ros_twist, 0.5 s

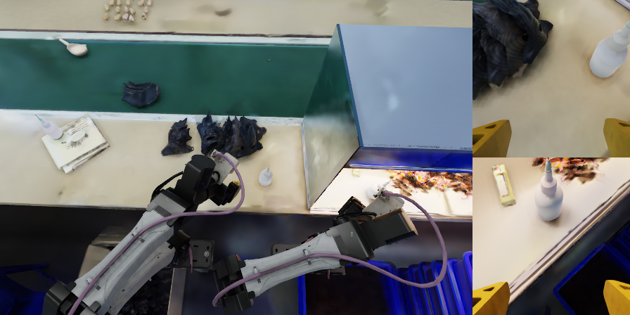R 104 -329 118, 50 -49 -71, -67 -74 4, 67. L 205 55 100, 59 -45 -68, -61 -79 0, 67. Camera -82 13 810, 44 2 -90, 4 -100 0

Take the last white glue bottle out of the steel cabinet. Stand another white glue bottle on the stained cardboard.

right_twist: {linear: {x: 0.027, y: -0.037, z: -0.013}, angular: {x: 0.03, y: -0.06, z: 0.12}}
right_gripper: {position: 0.068}
left_twist: {linear: {x: -0.023, y: -0.065, z: -0.001}, angular: {x: -0.02, y: -0.02, z: -0.19}}
left_gripper: {position: 0.068}
